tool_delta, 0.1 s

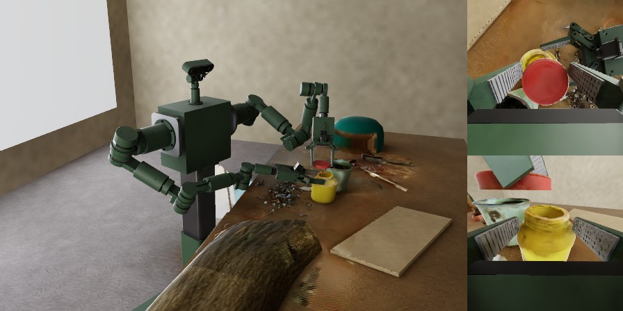R 394 738 1731, 98 18 6, 6 0 -100, 85. L 392 682 1744, -5 91 -41, -99 0 11, 78. Base. Camera 841, 0 34 94, 100 0 0

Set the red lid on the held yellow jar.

R500500500500500500500 L500499503500500500495 B500500500
